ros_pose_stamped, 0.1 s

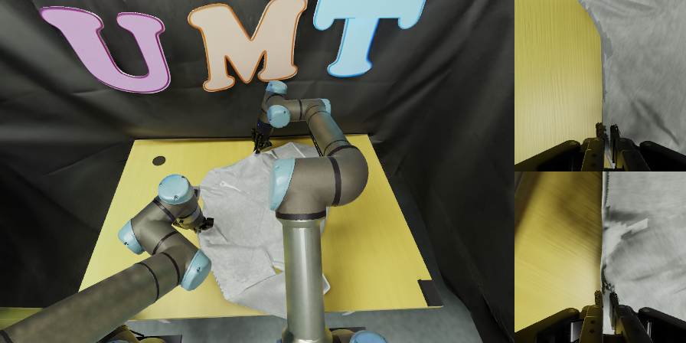R 773 -55 73, -14 24 -96, -84 -54 -1, 9. L 379 165 108, 12 1 -99, -6 -100 -2, 9. Camera 15 -21 901, 61 -3 -79, -4 -100 1
right_pose: {position: {x: 0.7728, y: -0.0545, z: 0.0730}, orientation: {x: -0.868, y: 0.476, z: 0.119, w: 0.073}}
right_gripper: {position: 0.0091}
left_pose: {position: {x: 0.3786, y: 0.1651, z: 0.1078}, orientation: {x: -0.998, y: 0.033, z: -0.061, w: 0.006}}
left_gripper: {position: 0.0088}

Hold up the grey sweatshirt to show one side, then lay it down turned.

right_pose: {position: {x: 0.7712, y: -0.0407, z: 0.0704}, orientation: {x: -0.883, y: 0.449, z: 0.119, w: 0.071}}
right_gripper: {position: 0.0004}
left_pose: {position: {x: 0.3640, y: 0.1566, z: 0.1050}, orientation: {x: -0.998, y: 0.003, z: -0.061, w: 0.013}}
left_gripper: {position: 0.0002}
